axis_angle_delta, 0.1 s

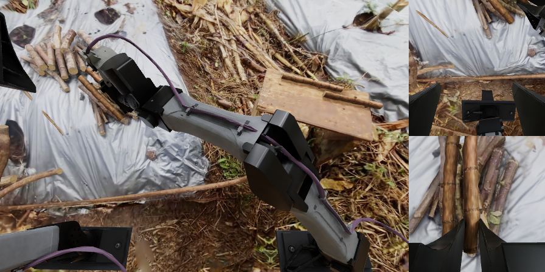R 393 259 114, 55 73 -40, 80 -60 -1, 17. L 272 359 306, 48 2 -88, 1 -100 -1, 87. Camera 60 2 553, 43 1 -90, 2 -100 0

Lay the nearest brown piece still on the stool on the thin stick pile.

right position: 1.5 0.9 -1.2; rotation: 0.00 -0.28 -0.96 3.7; gripper: 0.0
left position: 0.0 0.0 0.0
